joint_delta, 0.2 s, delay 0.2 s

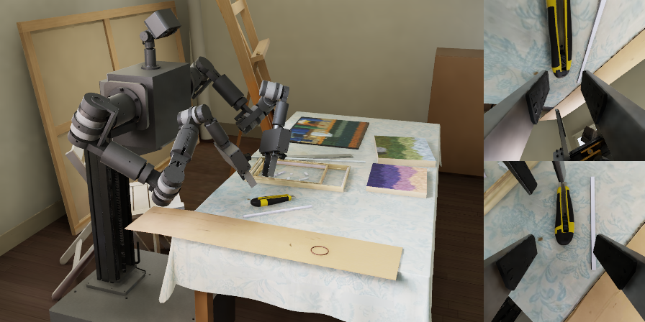R joints 150 -101 19 99 36 -97 -132, 367 -8 108, 39 35 -85, 67 -74 0, 67. L joints -137 -92 140 -89 -55 93 -105, 416 73 110, -5 -49 -87, 64 -68 34, 36. Camera 951 -1677 823, -32 88 -34, 94 34 0

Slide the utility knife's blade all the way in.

done
